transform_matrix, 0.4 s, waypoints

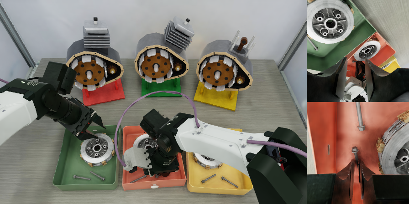R 243 -30 19, -15 29 -95, 96 26 -7, 6. L 327 174 141, 30 -21 -93, 75 -56 37, 31. Camera 4 0 709, 60 1 -80, 2 -100 0
right matrix: -0.223 0.963 -0.149 0.243 0.923 0.258 0.286 -0.030 0.314 -0.074 -0.947 0.019; gripper: 0.006
left matrix: 0.595 0.745 0.302 0.327 0.804 -0.557 -0.209 0.174 0.013 0.367 -0.930 0.141; gripper: 0.031

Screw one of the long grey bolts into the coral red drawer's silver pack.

right matrix: -0.190 0.972 -0.138 0.248 0.922 0.225 0.316 -0.033 0.338 -0.067 -0.939 0.063; gripper: 0.000
left matrix: 0.595 0.745 0.301 0.327 0.804 -0.557 -0.209 0.174 0.012 0.366 -0.931 0.141
